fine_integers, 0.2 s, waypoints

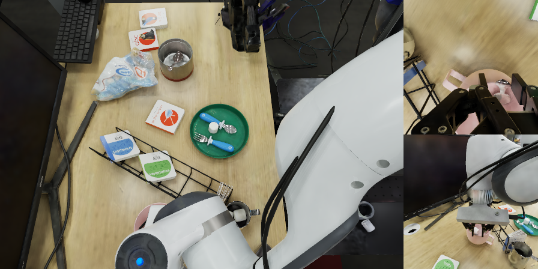R 522 285 115, -2 0 -100, 78 62 -2, 36. Camera 454 275 851, 0 -37 -93, -100 1 0
52224,28544,11532,-13605,-28117,214,3605

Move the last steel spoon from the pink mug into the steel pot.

52881,28931,10093,-13904,-28127,12,3571
